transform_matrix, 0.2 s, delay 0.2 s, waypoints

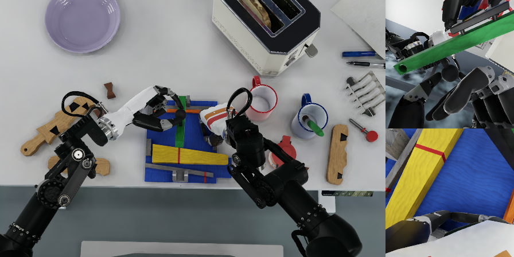R 430 -61 11, -27 41 -87, 92 38 -10, 0, tips -48 117 191, -56 143 210, -54 106 159, -75 108 152, -95 111 146. L 447 -3 173, -5 -100 6, 93 -7 -36, 24, tips 34 114 188, 39 171 196, 42 129 142, 58 138 132, 77 145 123. Camera 166 -37 1260, 22 1 -97, 3 -100 0
right matrix: -0.288 0.920 -0.266 0.430 0.830 0.378 0.410 -0.061 0.478 -0.102 -0.872 0.011; gripper: 0.000; thumb: -0.048 0.117 0.191; index: -0.056 0.143 0.210; middle: -0.054 0.106 0.159; ring: -0.075 0.108 0.152; little: -0.095 0.111 0.146
left matrix: -0.363 0.930 -0.048 0.447 -0.039 -0.066 -0.997 -0.003 -0.931 -0.361 0.060 0.173; gripper: 0.024; thumb: 0.034 0.114 0.188; index: 0.039 0.171 0.196; middle: 0.042 0.129 0.142; ring: 0.058 0.138 0.132; little: 0.077 0.145 0.123

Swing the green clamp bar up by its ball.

right matrix: -0.284 0.920 -0.271 0.427 0.832 0.377 0.407 -0.062 0.476 -0.110 -0.872 0.009
left matrix: -0.480 0.877 0.002 0.468 -0.120 -0.063 -0.991 -0.001 -0.869 -0.476 0.136 0.180; gripper: 0.000; thumb: 0.034 0.113 0.188
